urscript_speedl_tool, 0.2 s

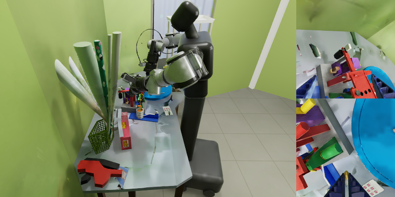R -3 691 1238, -27 93 -25, 60 37 71, 7. L -123 588 996, -60 44 66, 36 -59 72, 82. Camera 886, 0 57 82, 100 0 0

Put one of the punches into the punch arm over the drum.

speedl(in_tool([-0.059, -0.281, -0.127, 1.07, 0.53, -1.67]), a=5) # right
rq_move(255) # right
speedl(in_tool([0.000, 0.000, 0.000, 0.00, 0.00, 0.00]), a=5) # left
rq_move(52) # left
